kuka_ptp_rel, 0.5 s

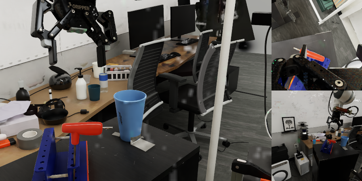R joints 19 3 -14 -119 23 106 21, 480 132 544, -27 34 -90, 46 87 19, 88. Camera 171 517 674, 43 -84 -34, -89 -46 0

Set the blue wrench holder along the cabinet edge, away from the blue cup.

PTP_REL {A1 10.24, A2 19.35, A3 -12.28, A4 11.39, A5 5.64, A6 8.47, A7 10.23}
